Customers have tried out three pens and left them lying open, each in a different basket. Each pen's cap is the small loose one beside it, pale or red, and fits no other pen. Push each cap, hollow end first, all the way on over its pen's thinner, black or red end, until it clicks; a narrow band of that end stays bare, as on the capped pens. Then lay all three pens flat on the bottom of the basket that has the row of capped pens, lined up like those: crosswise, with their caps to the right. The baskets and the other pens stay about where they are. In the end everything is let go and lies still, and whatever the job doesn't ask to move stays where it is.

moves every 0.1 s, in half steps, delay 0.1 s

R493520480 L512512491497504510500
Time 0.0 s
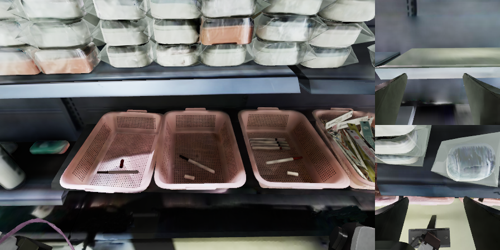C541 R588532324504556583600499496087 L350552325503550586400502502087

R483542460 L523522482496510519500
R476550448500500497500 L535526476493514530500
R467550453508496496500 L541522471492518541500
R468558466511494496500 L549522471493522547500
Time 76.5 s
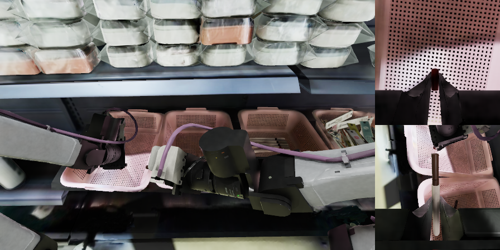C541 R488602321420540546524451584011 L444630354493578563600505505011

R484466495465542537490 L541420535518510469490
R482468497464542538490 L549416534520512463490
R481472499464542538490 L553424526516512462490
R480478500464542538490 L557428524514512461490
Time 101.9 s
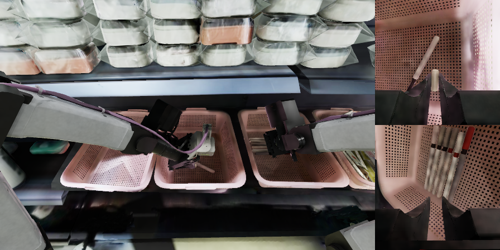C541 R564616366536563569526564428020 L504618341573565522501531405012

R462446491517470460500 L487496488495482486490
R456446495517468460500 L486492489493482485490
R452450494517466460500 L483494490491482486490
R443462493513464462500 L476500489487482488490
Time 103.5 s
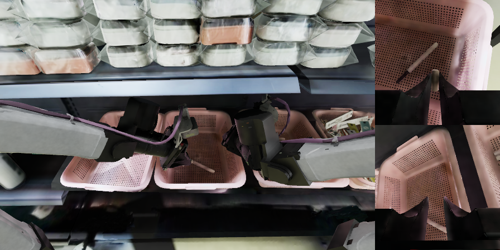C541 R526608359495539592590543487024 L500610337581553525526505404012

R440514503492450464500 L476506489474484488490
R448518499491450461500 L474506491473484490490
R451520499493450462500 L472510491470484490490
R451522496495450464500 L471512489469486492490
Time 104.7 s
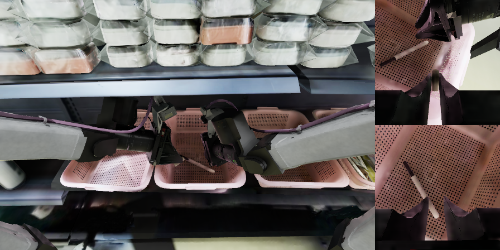C541 R514623351465561571587492549024 L494602334586545523540468414011

R459516505494464481500 L473516485479488495490
R462516507493466482500 L471518486478488496490
R461520509493466482500 L468520486480488497490
R468514506496474489500 L476520489484490498490
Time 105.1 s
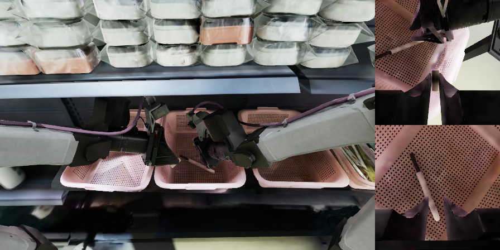C541 R512626351463567564578484561024 L491600333587543524542461418011

R472510507494476491500 L476526489483492500490
R474510508494478491500 L474530488482492501490
R472512511493476490500 L470528487482490501490
R474514511493476490500 L470528483482492501490
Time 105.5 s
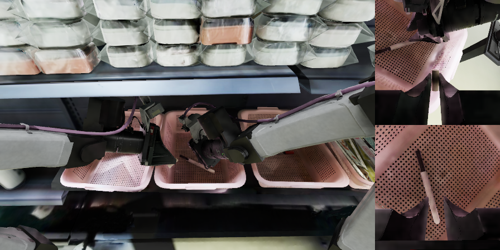C541 R511628352462571559571481568024 L489600332587543524544456421011

R476514512492478491500 L472528484482492501490
R479508512494484495500 L478528489486494502490
R482506511496488499500 L482528491488494503490
R486504509496492502500 L484528491490494503490
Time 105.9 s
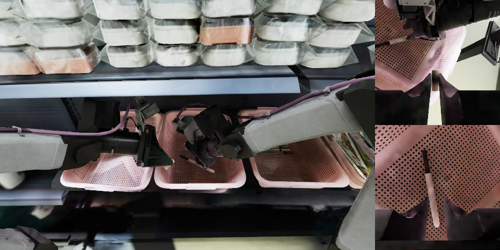C541 R509629352461574555564479574024 L488599331587543524544453424011

R487504508496494502500 L485530494490496503490
R487504508496496502500 L485530494490496503490
R488504509496496502500 L486528495492496504490
R492504507 L491524496492496504490
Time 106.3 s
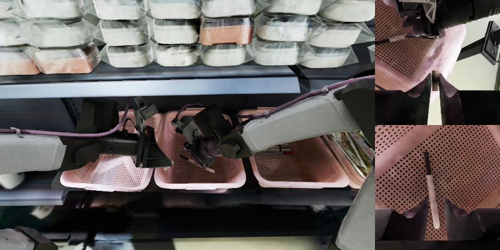C541 R508629352460574554563479575024 L487601331587544524545452425011

R496502505 L494516498496498502490
L496512502
L496510502
L500506503
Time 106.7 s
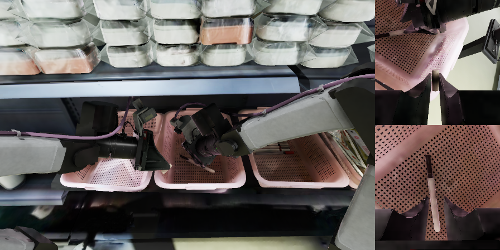C541 R508629353459575553562481576024 L486602330586545524546451426011

hold
hold
hold
hold
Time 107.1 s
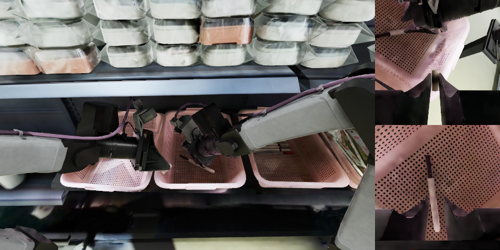C541 R508629353459575552562481576024 L486603330586545524546451426011

R500516500496500499500
R498534499494500498500
R498540496492500497500
R497534498494500498500
R494514501
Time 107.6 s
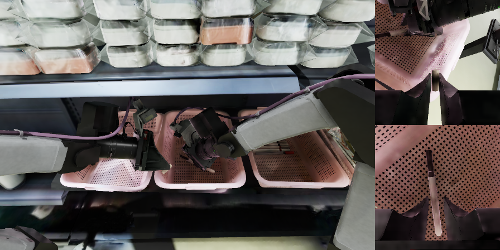C541 R508634353461577550562482577024 L486603330586545524546451426011

R497512498
R501512496
R501512496
R501512496
R501512496
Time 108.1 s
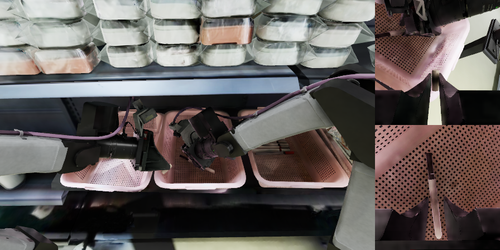C541 R507634353460577550562482577024 L486603330586545524546451426011

R502512494
R503512492
R503512492496500499476
R503512492496500499476
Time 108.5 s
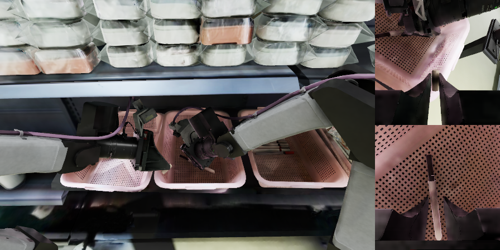C541 R506635353459577549561483577011 L486603330586545524546451426011

R506510495498500499490
R508508496500502497490
R508510496498502496490
R509510494
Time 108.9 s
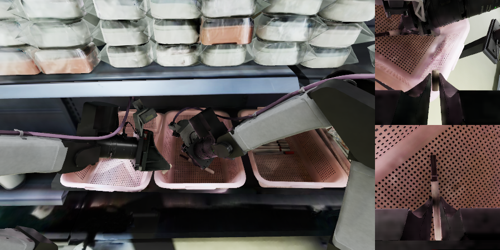C541 R506635353459576549561483577011 L486603330586545524546451426011

R509508494
R508478493503500500490
R508448493509500502490
R506450495509500502490
R502450501510500503490
R493450510512500507490
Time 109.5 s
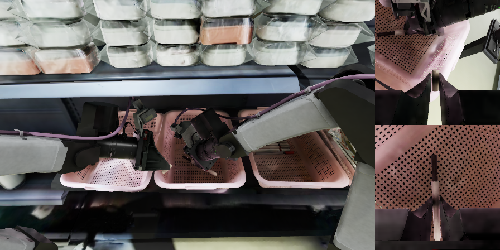C541 R509634351461578548561483577011 L486603331586545524546451426011

R492450511512500507490
R492450511512500507490
R490450513512500507490
R490456510511500506490
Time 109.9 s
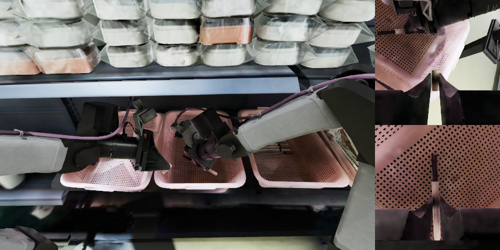C541 R509632352460577550562482576011 L486603331586545524547451426011

R492470507508498503490
R493486502
R493494502
R493494502
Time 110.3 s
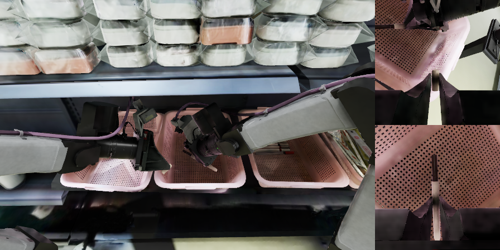C541 R509629353460575552562481576011 L486603331586545524547451426011

R494494501
R493494502
R493494502
R495494504
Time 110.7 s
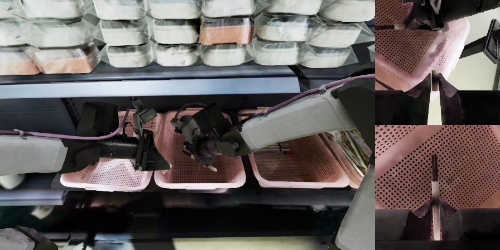C541 R508629352459575552562480576011 L486603331586545524547451426011

R495494504
R495494504
R496496502
R499498502
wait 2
R496482489504514511490 L500494513497496498490
R491464478510526520490 L501488528493494492490
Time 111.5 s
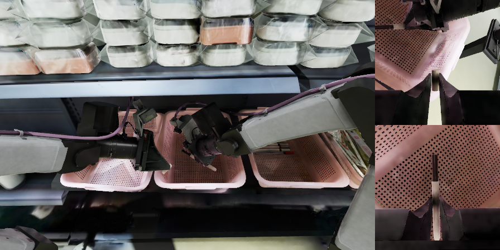C541 R507628353459574553562480576011 L486603331586545524547451426011

R493454472511536526490 L501486538490492490490
R506466472505544526490 L500478544487490488490
R515482486501550526490 L497468545488492486490
R517488497498552526490 L495464544488492486490
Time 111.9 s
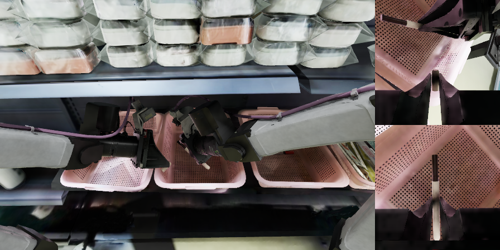C541 R502617350457562566576485564011 L485605336585545526550445433011

R514490508495554526490 L493466540491492486490
R512490514493554527490 L494466535492490487490
R503490517494554528490 L493466532492490487490
R490486517496554529490 L493464532494488488490
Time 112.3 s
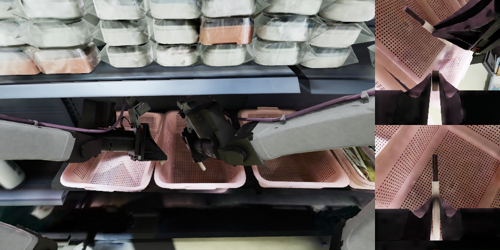C541 R501614351466558574590496544011 L483604341585544530552440439011

R484494508496554529490 L495464531495488486490
R484510501494554528490 L495464531493488485490
R492522494496554529490 L493470527491488486490
R495520494499554529490 L491476523488488486490
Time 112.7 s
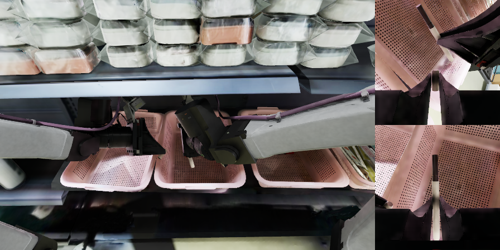C541 R495610351474554580597511523011 L481601345585540535553436444011

R501510498502554531490 L493478522488488486490
R503502502502554531490 L493480522488488486490
R508494503503554532490 L497482520488488486490
R504488501502552534490 L499482522490486487490
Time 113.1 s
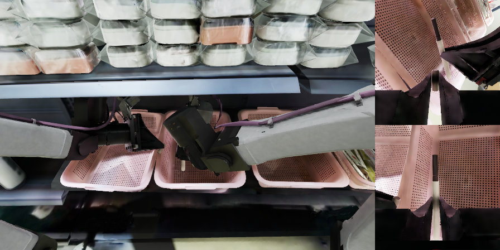C541 R493607349485550585596526501010 L481599348585536539553432449011

R501486486499548534490 L506484522488486489490
R496482472498546533490 L513488522487484488490
R490484453498538533490 L525490516486486489490
R484482444498532533490 L534492511484490491490
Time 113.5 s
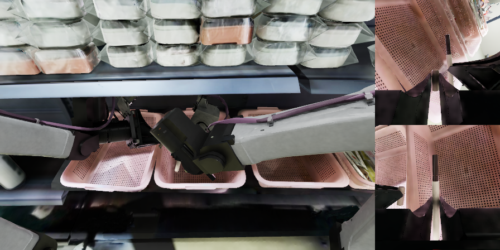C541 R492603343495552585591537483010 L482597351584533544552428455011

R487488433497524528490 L542496501483496493490
R486486432498520526490 L542494501486498495490
R487486453501516523490 L532488504492498494490
R486488462501516518490 L532484507494500495490
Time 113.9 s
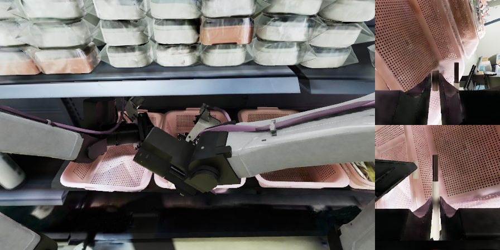C541 R489603330496556583587542476011 L487599349584536540551423461011

R491492466502516511490 L532482507495502496490
R486498465501514508490 L532484504495502496490
R489508482502512507490 L524482505
R488524503503512500490 L521486505497500498490
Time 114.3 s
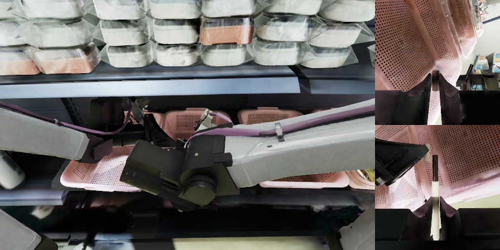C541 R487599324495557582584547472011 L491599348585536538550422462011

R489532514503514492490 L520486507
R488534516503512490490 L520486507497502498490
R490534517502512491490 L520484507
R493530517502512491490 L520482507
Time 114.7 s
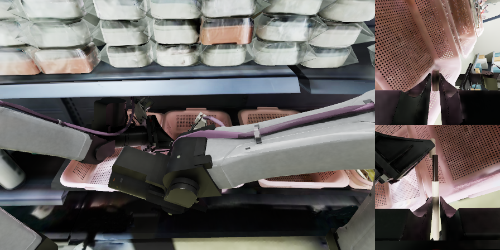C541 R484602324500559581584544468011 L492600348585537537550422463011

R493528517503512490490 L519484504498502496490
R494530518503510490490 L518484506
R496530519503510492490 L517484507497502498490
R503526517503508492490 L516480509
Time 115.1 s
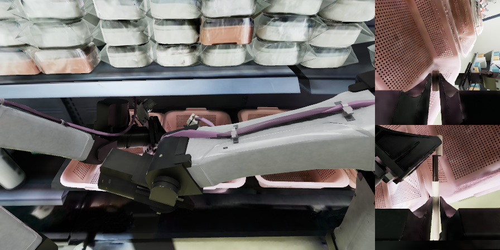C541 R481603325503559580584543466011 L494601347586538535550421464011

R505524514503508492490 L513478510
R508522513503506492490 L511480508
R508524513505506494490 L511482508
R508524513504506491490 L511482508
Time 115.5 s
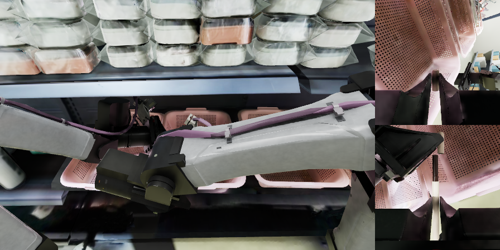C541 R481603325503559580583543465011 L494600347586538535550421464011

R510524513504506491490 L508484506
R507520510505504494490 L503492502
R506508509
R508504506
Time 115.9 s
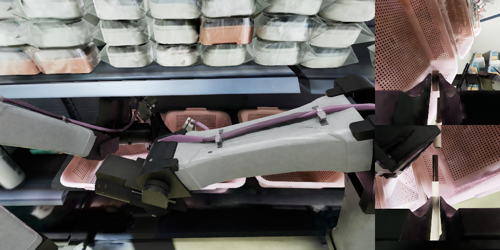C541 R481606326506558581584541464011 L495599348586537535549420464011

R508506503
R506508502
R506508502
R506508499
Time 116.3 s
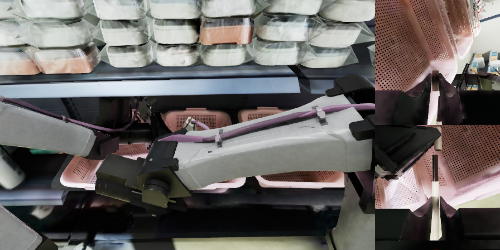C541 R481605327507557582584541464011 L495598348586537535549420464011

R506508499
R501506498
hold
hold
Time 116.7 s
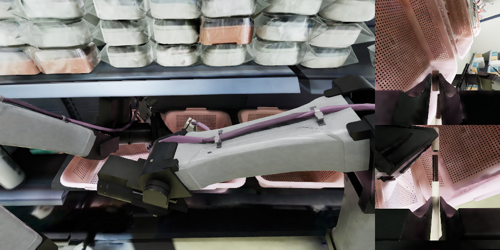C541 R482606327508557582584540464011 L495598348586537535549420464011

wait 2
R498500499496498502490
R499502502493496502490
R500502500492496501490
R501498498492494501490
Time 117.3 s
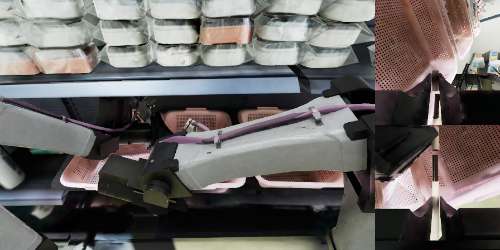C541 R482608327507558581584540464011 L495598348586537535549420464011

R498492496494494501490
R501490496496496502490
R500486497
R500484497
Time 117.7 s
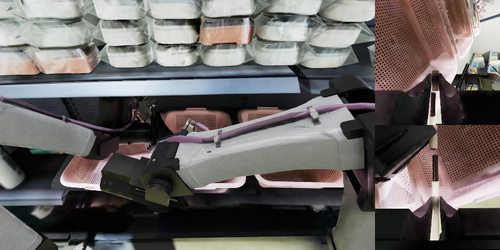C541 R482609327507560580585539464011 L495598348586537535549420464011

R500484497
R498484499
R500488500
R500494500
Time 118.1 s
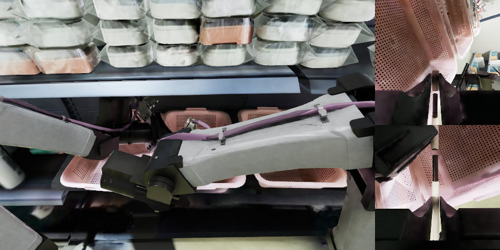C541 R482607327505560580585540464011 L495598348586537535549420464011

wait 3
R502498504
R504498511500502500490
R507496515
R507496518501502498490
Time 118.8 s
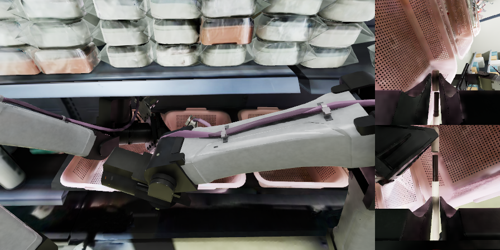C541 R483607328506561579584540463011 L495598348586537535549420464011

R504498511
R506496512
R508496513501502498490
R508496513
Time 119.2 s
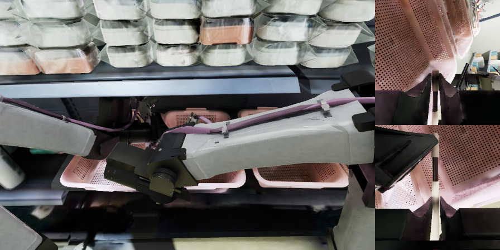C541 R483606330507561579584539463011 L495598348586537535548420464011

R504496508
R504498505
R502498504
R502498504
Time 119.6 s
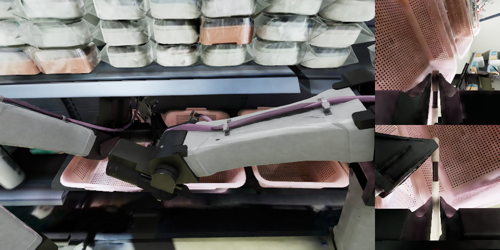C541 R484606331507561579584539463011 L495598348586537535548420464011

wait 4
R504498505 L498502496
R507496510499498502490 L494502491
R511494516 L492504487
R514494518500498500490 L490504480
R531482538512506494490 L492518454490508500490
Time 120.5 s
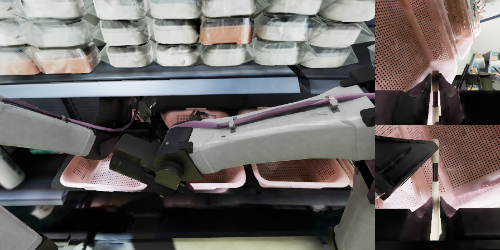C541 R484605331504562578584540464011 L495598348586537536549421464011

R550472557524516488490 L492532430480518500490
R552470561527520487490 L495534429478520499490
R564456575535526486490 L497542416473526500490
R576442589545532483490 L499550400467532501490
